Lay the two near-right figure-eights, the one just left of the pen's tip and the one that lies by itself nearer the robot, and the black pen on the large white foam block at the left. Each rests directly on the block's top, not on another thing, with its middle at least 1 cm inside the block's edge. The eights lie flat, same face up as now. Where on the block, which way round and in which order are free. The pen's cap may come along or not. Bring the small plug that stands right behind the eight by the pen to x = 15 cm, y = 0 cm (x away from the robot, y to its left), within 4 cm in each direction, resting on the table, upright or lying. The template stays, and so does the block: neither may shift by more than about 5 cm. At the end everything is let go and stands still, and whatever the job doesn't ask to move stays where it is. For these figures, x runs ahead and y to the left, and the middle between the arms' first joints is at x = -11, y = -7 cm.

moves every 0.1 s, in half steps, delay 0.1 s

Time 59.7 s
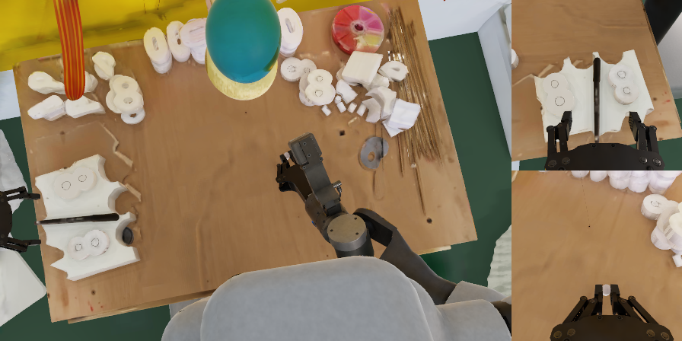C581 R511801304464567565587500549010e597724220 L405780272574567505507500400071e384678223

R451500473500460500490e511498524
R453500473500462500490
R455504474500462498490
R452504469500462498490
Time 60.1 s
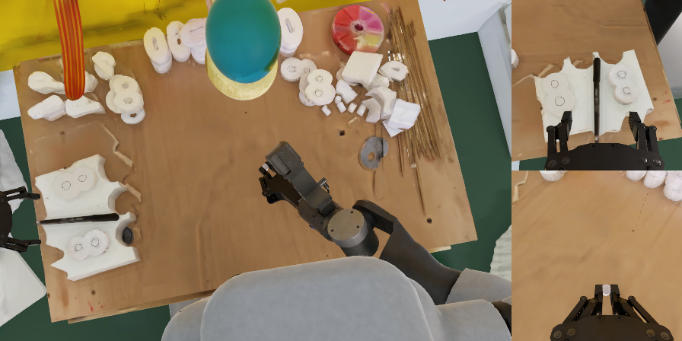C581 R501801298447567552570501571010e600724226 L405780272574567505507500400071e384678223

R450504469500462498490
R444504466500470500490
R442506468502478500490
R444524466500488500490
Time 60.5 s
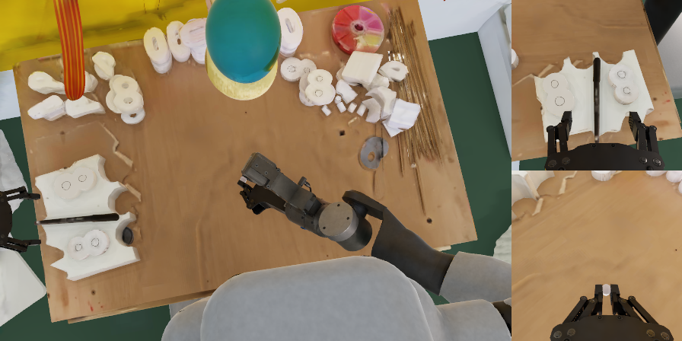C581 R490801292436567539552500585010e599725233 L405780272574567505507500400071e384678223

R454540471
R476540483
R493534493
R502522502
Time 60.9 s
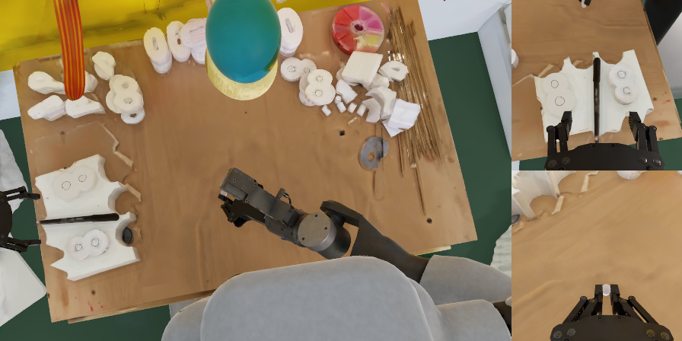C581 R482807287435567536549500587010e592728234 L405780272574567505507500400071e384678223

R498512500
R498504498500498500518
R498502498500498500518
R500502500500498498515e495502491
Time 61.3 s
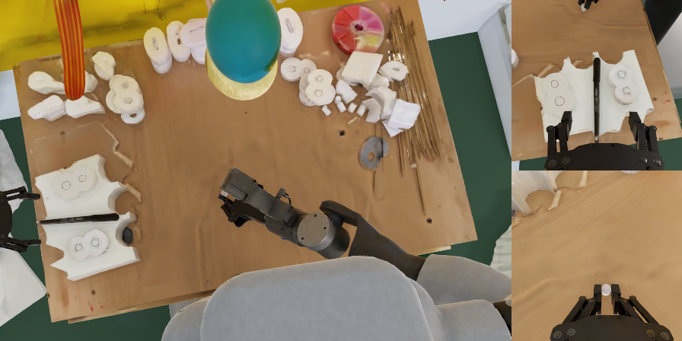C581 R482809287435567536549500587018e591728234 L405780272574567505507500400071e384678223

Re495502491
hold
hold
hold
